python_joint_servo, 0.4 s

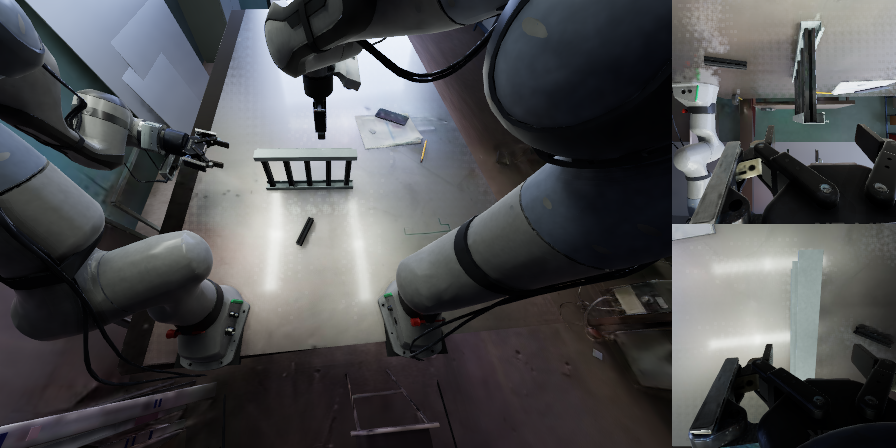R joints 15 -2 14 -122 -1 120 -60, 469 -36 266, 2 -3 -100, -100 0 -2, 88. L joints 24 16 4 -128 -56 91 149, 450 279 183, 0 -93 -37, 100 0 -1, 88. Camera -108 -42 704, 49 -5 -87, -4 -100 3
right.servo_j([0.259, -0.039, 0.245, -2.125, -0.018, 2.092, -1.052])
right.gripper.move(0.088)
left.servo_j([0.412, 0.281, 0.074, -2.236, -0.982, 1.595, 2.604])
left.gripper.move(0.088)

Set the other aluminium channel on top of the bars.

right.servo_j([0.257, -0.023, 0.245, -2.103, 0.021, 2.072, -1.080])
